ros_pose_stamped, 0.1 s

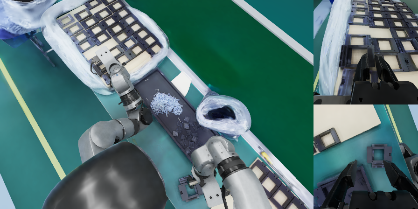R 175 -143 62, -16 -44 -88, -94 35 -1, 61. L 181 457 55, 6 82 -57, 100 -1 9, 16. Camera 107 16 663, 19 25 -95, 80 -61 0
right_pose: {position: {x: 0.1755, y: -0.1430, z: 0.0622}, orientation: {x: 0.551, y: -0.799, z: 0.140, w: 0.198}}
right_gripper: {position: 0.0610}
left_pose: {position: {x: 0.1815, y: 0.4570, z: 0.0552}, orientation: {x: -0.615, y: -0.638, z: -0.356, w: 0.295}}
left_gripper: {position: 0.0157}

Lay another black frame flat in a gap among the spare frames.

right_pose: {position: {x: 0.1754, y: -0.1428, z: 0.0622}, orientation: {x: 0.551, y: -0.799, z: 0.140, w: 0.198}}
right_gripper: {position: 0.0618}
left_pose: {position: {x: 0.1797, y: 0.4557, z: 0.0514}, orientation: {x: -0.616, y: -0.639, z: -0.353, w: 0.294}}
left_gripper: {position: 0.0000}
